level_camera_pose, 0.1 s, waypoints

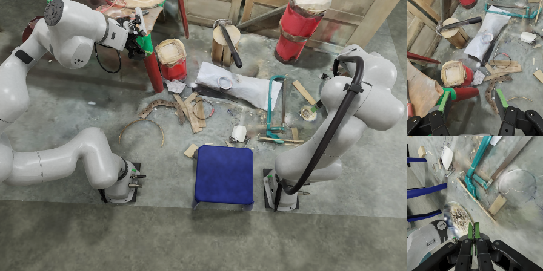R 587 1083 551, -58 72 -38, 61 69 38, 5. L -204 723 636, 49 78 40, 28 30 -91, 74. Camera 1274, 2 94 35, 100 -2 0
R647771388442572462561569538005 L449681409549578540528530409074

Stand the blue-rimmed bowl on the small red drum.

R637765388443574464562568540000 L456685406547578542529532410067
